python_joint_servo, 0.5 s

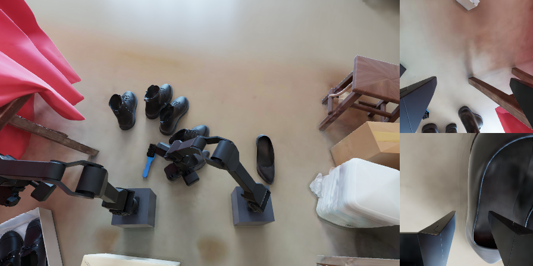R joints 60 127 68 -36 4 -58, 176 32 63, 2 -11 -99, 88 48 -4, 38. L joints 83 85 78 -71 10 -67, 68 540 326, 19 17 -97, 50 83 25, 86. Camera -154 -18 1085, 46 -2 -89, -2 -100 1
right.servo_j([1.054, 2.210, 1.178, -0.633, 0.071, -1.018])
right.gripper.move(0.038)
left.servo_j([1.446, 1.485, 1.357, -1.241, 0.175, -1.162])
left.gripper.move(0.086)

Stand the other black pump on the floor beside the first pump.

right.servo_j([1.052, 2.238, 1.167, -0.595, 0.072, -1.021])
right.gripper.move(0.040)
